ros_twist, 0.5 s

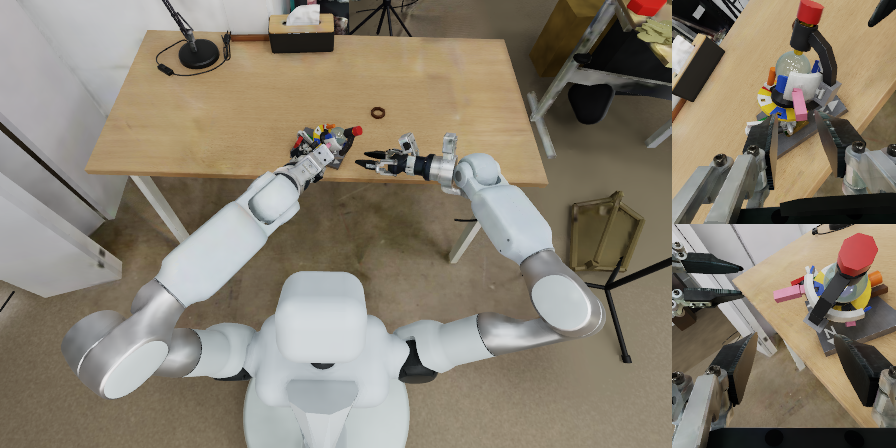R 487 -98 110, 35 90 -26, 80 -43 -41, 60. L 482 18 143, 82 -26 -50, -54 -62 -56, 29. Camera -131 -18 877, 48 -1 -88, 0 -100 1

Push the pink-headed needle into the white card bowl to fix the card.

right_twist: {linear: {x: 0.000, y: 0.000, z: 0.000}, angular: {x: 0.00, y: 0.00, z: 0.00}}
right_gripper: {position: 0.060}
left_twist: {linear: {x: 0.002, y: 0.001, z: -0.002}, angular: {x: 0.01, y: 0.00, z: 0.00}}
left_gripper: {position: 0.030}
